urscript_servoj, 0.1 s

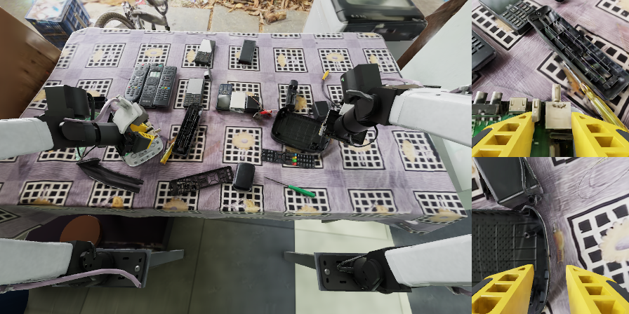R joints 7 98 59 -33 10 27, 359 -294 50, 32 -13 -94, -36 -93 0, 30. L joints 8 94 43 -11 38 50, 348 258 55, 46 -54 -70, -78 -62 -3, 33. Camera 54 -5 542, 42 0 -91, 2 -100 0
servoj([0.1166, 1.7188, 1.0289, -0.5779, 0.1709, 0.4632]) # right
rq_move(173) # right
servoj([0.1366, 1.6409, 0.7490, -0.1837, 0.6559, 0.8747]) # left
rq_move(165) # left

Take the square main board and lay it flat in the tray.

servoj([0.1201, 1.7367, 1.0050, -0.5350, 0.1699, 0.4543]) # right
rq_move(174) # right
servoj([0.1389, 1.6950, 0.7416, -0.1609, 0.6582, 0.8860]) # left
rq_move(255) # left
